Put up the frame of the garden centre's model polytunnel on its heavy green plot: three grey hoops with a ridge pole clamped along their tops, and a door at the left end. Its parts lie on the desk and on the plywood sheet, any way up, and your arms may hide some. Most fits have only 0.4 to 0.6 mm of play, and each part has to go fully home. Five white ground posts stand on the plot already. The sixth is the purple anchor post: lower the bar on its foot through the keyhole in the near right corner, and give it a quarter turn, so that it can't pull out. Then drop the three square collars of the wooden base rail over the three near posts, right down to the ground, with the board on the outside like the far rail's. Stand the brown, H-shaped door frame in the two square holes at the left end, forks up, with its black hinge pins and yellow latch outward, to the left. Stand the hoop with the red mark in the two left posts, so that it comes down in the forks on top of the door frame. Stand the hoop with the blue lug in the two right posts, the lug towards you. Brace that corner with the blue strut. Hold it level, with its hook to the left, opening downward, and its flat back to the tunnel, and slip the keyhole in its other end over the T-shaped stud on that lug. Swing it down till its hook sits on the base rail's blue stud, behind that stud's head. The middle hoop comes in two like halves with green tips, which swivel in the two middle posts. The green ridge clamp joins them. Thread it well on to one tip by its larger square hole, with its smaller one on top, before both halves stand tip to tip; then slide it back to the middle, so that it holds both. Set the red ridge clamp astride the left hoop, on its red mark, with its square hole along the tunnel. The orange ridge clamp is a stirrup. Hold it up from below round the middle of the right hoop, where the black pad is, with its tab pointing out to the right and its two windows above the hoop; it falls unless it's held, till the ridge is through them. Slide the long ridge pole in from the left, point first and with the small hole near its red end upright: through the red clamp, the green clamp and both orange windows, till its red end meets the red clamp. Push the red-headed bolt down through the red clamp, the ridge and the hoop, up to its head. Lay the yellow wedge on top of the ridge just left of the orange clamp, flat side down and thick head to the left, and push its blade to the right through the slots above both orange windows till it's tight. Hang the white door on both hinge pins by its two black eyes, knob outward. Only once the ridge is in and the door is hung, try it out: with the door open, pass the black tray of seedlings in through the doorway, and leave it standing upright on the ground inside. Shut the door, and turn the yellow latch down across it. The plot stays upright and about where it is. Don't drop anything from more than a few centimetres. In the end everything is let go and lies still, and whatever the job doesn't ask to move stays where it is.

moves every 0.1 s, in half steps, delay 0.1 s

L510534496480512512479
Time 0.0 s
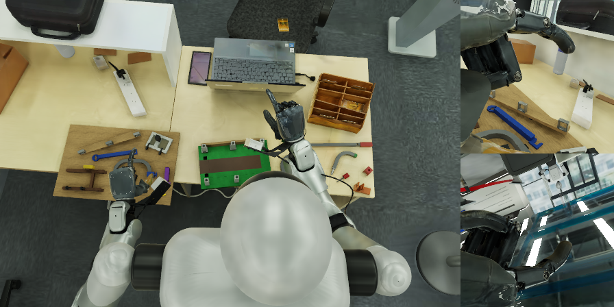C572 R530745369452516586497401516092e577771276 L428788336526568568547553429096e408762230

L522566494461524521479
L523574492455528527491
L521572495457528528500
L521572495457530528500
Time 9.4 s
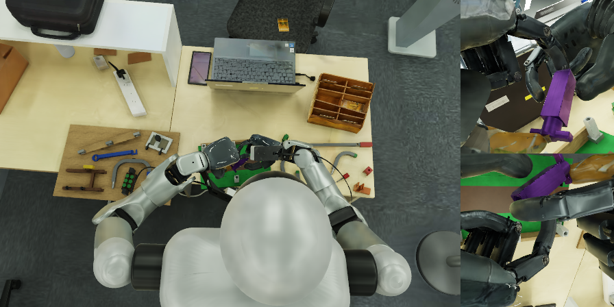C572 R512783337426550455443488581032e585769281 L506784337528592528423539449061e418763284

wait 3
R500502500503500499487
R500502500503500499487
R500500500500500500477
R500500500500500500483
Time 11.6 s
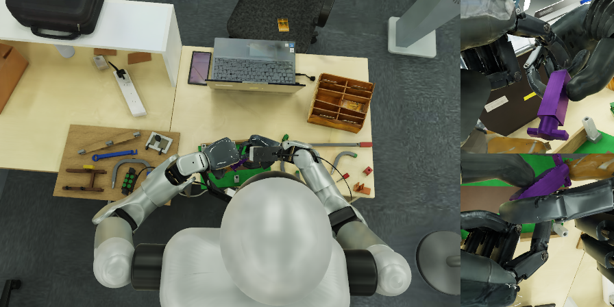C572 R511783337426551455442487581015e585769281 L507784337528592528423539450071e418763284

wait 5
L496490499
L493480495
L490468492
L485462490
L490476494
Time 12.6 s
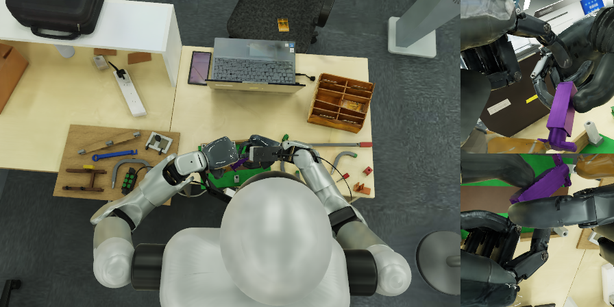C572 R511783337426551455442487581015e585769281 L506779335529592527423539450071e416763284

L494494500
hold
hold
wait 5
R511506500514490493490 L464494525484488496484
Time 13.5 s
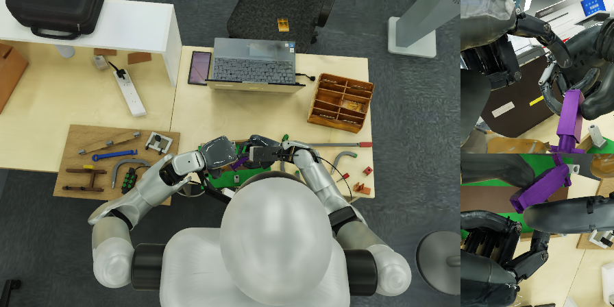C572 R511783337426551455442487581015e585769281 L504777335528592528423539450071e415762284

R520510499527480485490 L430488547468474489484
R528516500532476480490 L432500557459468488492
R526518500532476480490 L454516551456470487500
R528520500532476480490 L472520543455472484500
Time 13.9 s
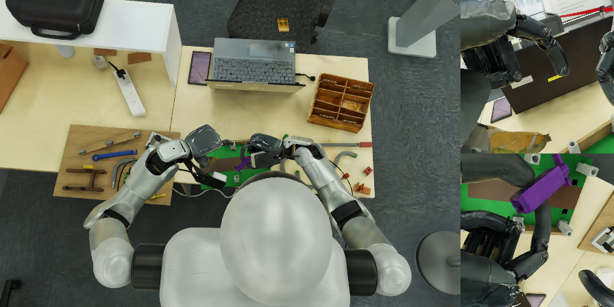C572 R515786337438565457430480569015e590766285 L493776344532594511436530429059e413762283

R526520500530476479490 L481520538455472484500
R526524500530476479490 L490524530453472483500
R526524500531476482490 L493526528454474482500
R528528500531476482490e535470527 L501526520454476482500
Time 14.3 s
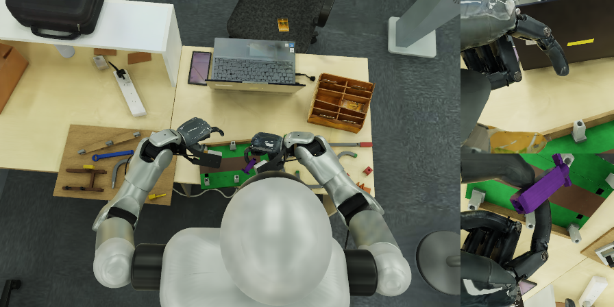C572 R520790336455582464417476550015e596762291 L488781352542590487455509411059e419764284

R528530500532476480490e534468528 L507528516452476481500
R530534501530476478490 L516526508452478479500
R527536498530476479490 L519528506452480479500
R525538497531476482490 L526528500451480476500
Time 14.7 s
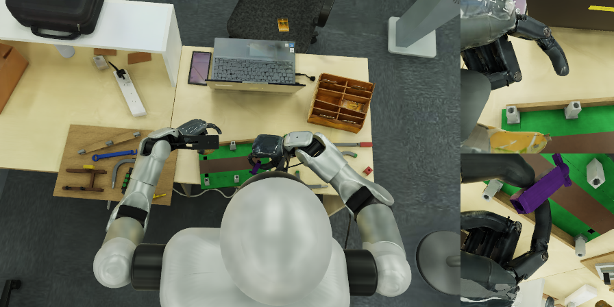C572 R525796336472593478407480530015e601757295 L488787355557575467470482406059e428766285

R527540498531476482490e520474519 L532526495451482476500
R525540497529476481490e518472520 L540526490452484475500
R530542501530476479490 L546526488452486475500
R528546500532476480490 L556524483450486474500
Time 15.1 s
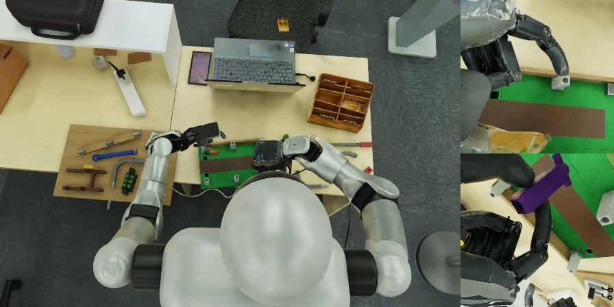C572 R530804336487599496401487509015e604753298 L493794354573550454478454414059e438766285

R527550498532476480490 L564522480451488472500
R519550497520484487490 L587530476455490473500
R512548498509492493490 L604538477458490475500
R505530498503496497490 L571520485476496484500e525488514
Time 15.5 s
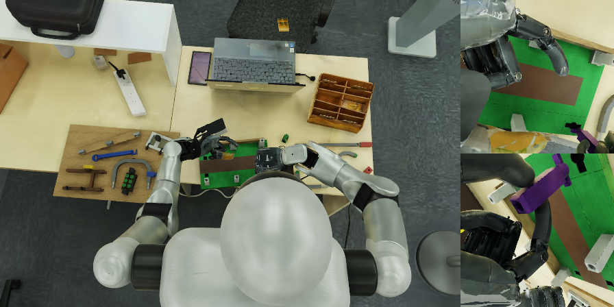C572 R534814336497599513400498494015e605753298 L506801350584520449475431432059e448765286

R500512496 L527498496494500493500e502496507
R498502499 L498498506
hold
hold
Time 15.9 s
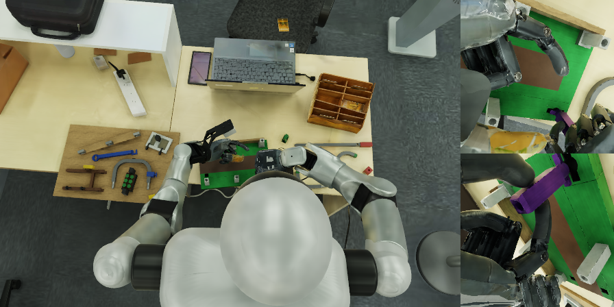C572 R534816336498599514400499493015e604754297 L513802349585512449472428436059e451764288

hold
R501502496503494503490
R501502492506488507490
R504504495503492503490
R505504498
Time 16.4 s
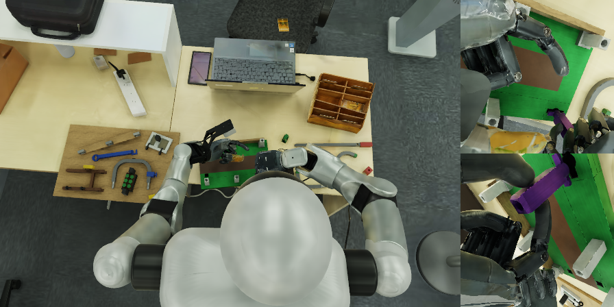C572 R534816335494598516401496488015e604754297 L513802349585512449472428436059e451764288

hold
hold
hold
R500502500498500499490
R502504501496500499490
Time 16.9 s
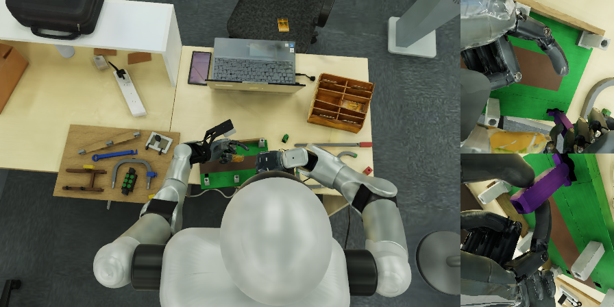C572 R535817335494599516401496487015e604754297 L513802349585512449472428436059e451764288

hold
hold
hold
hold
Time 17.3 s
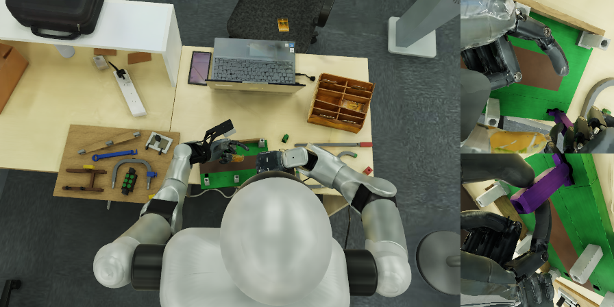C572 R535817335495599515401497487015e604754297 L513802349585512449472428436059e451764288

hold
hold
R498498499
R498498499498500499490
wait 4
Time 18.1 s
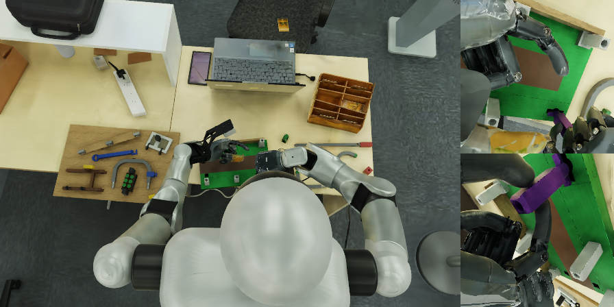C572 R535817335495599514401497487015e603754297 L513802349585512449472428436059e451764288

R500502500
R500504500
R500506500
R500508500
R499508497
R499508497
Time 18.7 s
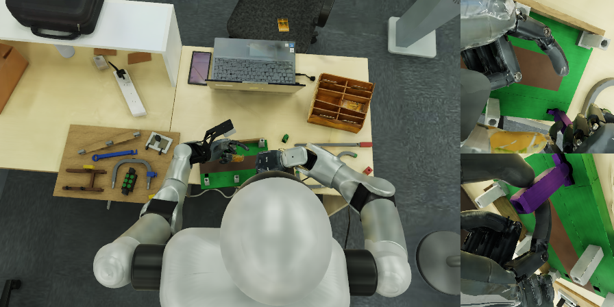C572 R535818335495599514401497488015e603754297 L513802349585512449472428436059e451764288

R498510499
R500514500
R500500500
R500500500
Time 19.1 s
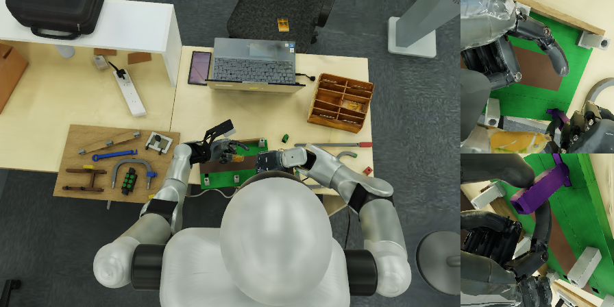C572 R535819335495599514401496488015e602754297 L513802349585512449472428436059e451764288

hold
hold
hold
hold
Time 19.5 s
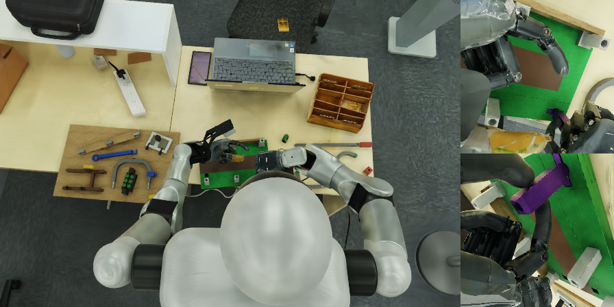C572 R535819336495599514401497488015e602754297 L513802349585512449472428436059e451764288

R500506500
R501512498
R501514498
R501516498500502500490
R500500500
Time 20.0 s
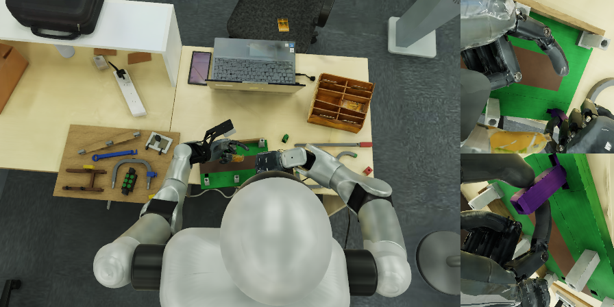C572 R535821336495599514401496488015e601755297 L513802349585512449472428436059e451764288

R500500500
hold
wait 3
R500500500500500500514
R500500500500500500507
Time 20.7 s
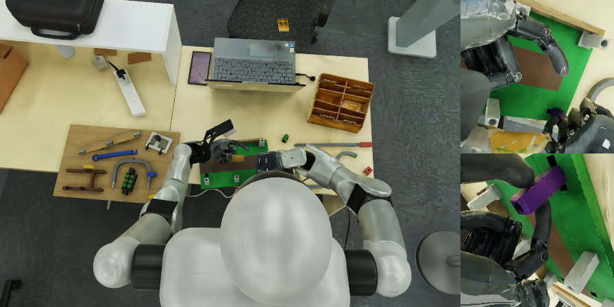C572 R535821335495599514401496488015e601755297 L513802349585512449472428436059e451764288

hold
hold
hold
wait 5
R500500500500500500483
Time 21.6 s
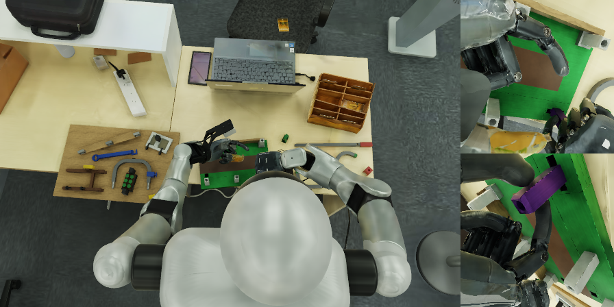C572 R535821335495599514401496488016e601755297 L513802349585512449472428436059e451764288

R500500500500500500483
R500500500500500500489
R500500500500500500489
R500500500500500500489
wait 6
R500500500500510500490
R500500500500520500490
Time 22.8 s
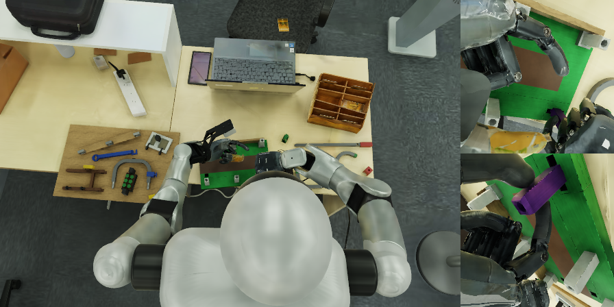C572 R534821335495599514401496489015e601755297 L513802349585512449472428436059e451764288

R503500499500526500490
R501498498500526500490
R501496498499528502490
R500498500499528502490e509522471
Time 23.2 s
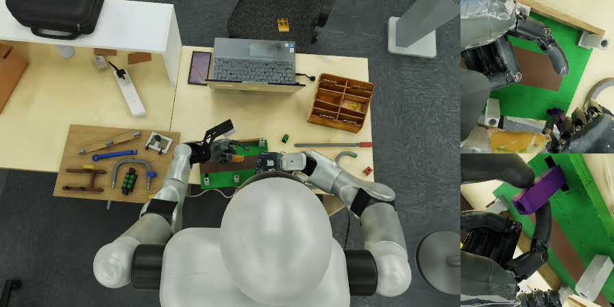C572 R535821335498599515400497507015e604757294 L513802349585512449472428436059e451764288

R500500500499526502490e504524469
R501504498499526502490
R501504498502526501490
R501500498502526501490
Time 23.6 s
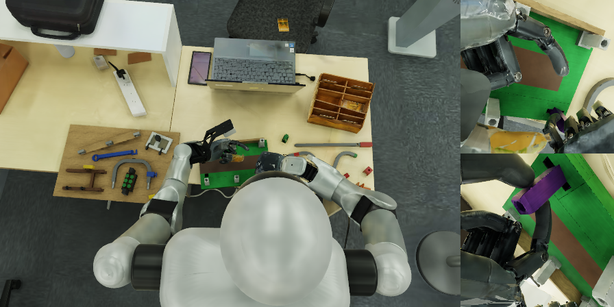C572 R535821335500599515403496526015e605761289 L513802349585512449472428436059e451764288

R501494498500526500490
R501492498500526500490
R499496497499526502490
R498500499499526502490
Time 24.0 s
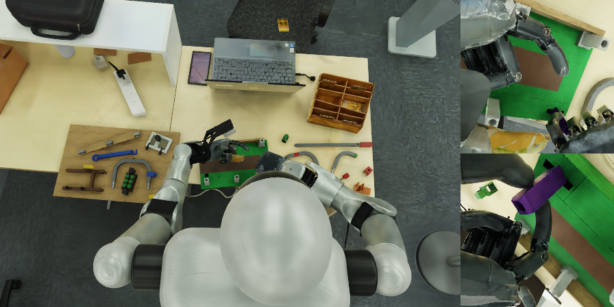C572 R535821335504599515410497544015e605764284 L513802349585512449472428436059e451764288

R498504499499526502490
R498506499499526502490
R498502499500526500490
R499494497500526500490
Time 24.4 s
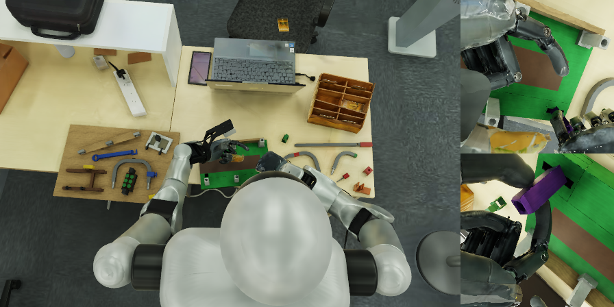C572 R535821335505599514420496559015e603767280 L513802349585512449472428436059e451764288

R500490496500526500490
R500494496499526502490
R498500499499526502490
R497502501499526502490
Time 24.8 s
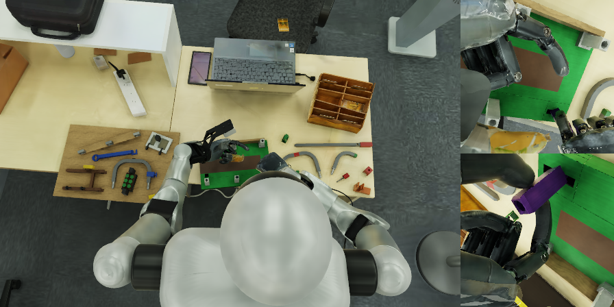C572 R535821335509599512433497574015e600770276 L513802349585512449472428436059e451764288

R498504499499526502490
R498502499501526503490
R498496499500526500490e463518464
R498490499500526500490e457518462
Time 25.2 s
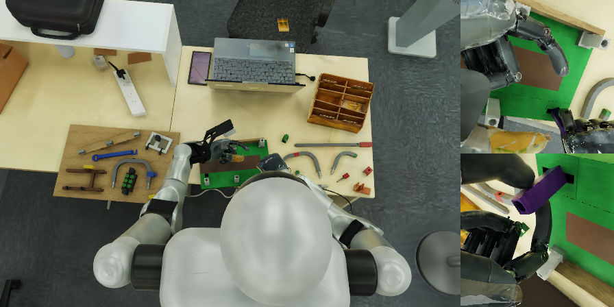C572 R535821335511599511447496585015e596773271 L513802349585512449472428436059e451764288

R497490497499528502490
R496496499499528502490
R497500501501526503490
R497502503501526503490
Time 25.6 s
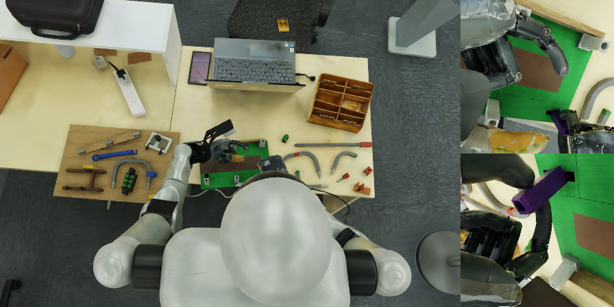C572 R535821334513599508465497593015e587775265 L513802349585512449472428436059e451764288

R497500503502526501490e448506469
R497498503502526501490e444504467
R496498499499528504490
R496498499499528502490
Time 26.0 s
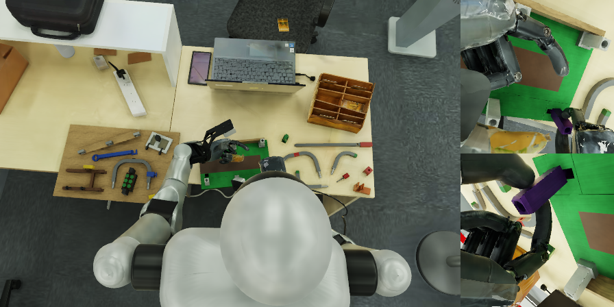C572 R535821335514599506483497598015e579776260 L513802349585512449472428436059e451764288

R496502500501516503490
R496504499
hold
R497498501
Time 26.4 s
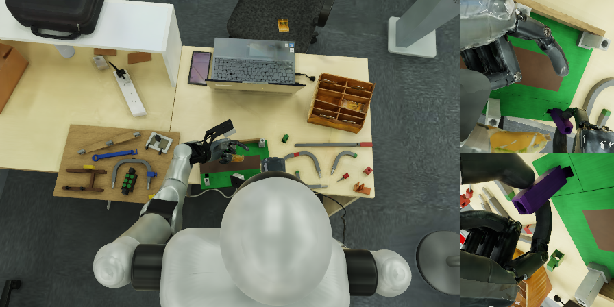C572 R535821335515599505492496600015e573776257 L513802349585512449472428436059e451764288

R497492501
R497490501
R500500500
R500500500500500500490
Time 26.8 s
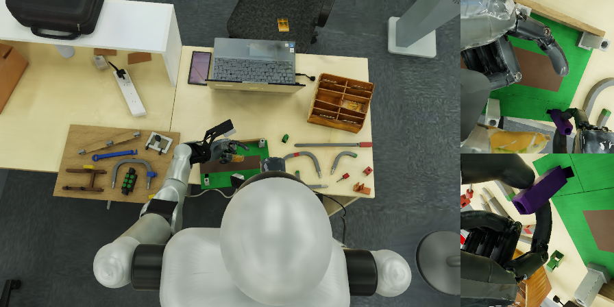C572 R535821334514599504492497600015e573776257 L513802349585512449472428436059e451764288

hold
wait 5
R500500500500500500530
R500500500500500500530
R500500500500500500520
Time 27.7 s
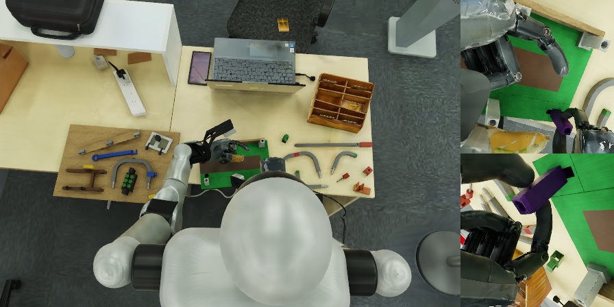C572 R535821334515599504492497600025e573776257 L513802349585512449472428436059e451764288

R500500500500500500505
hold
hold
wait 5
R502498501 L452492507506504522466
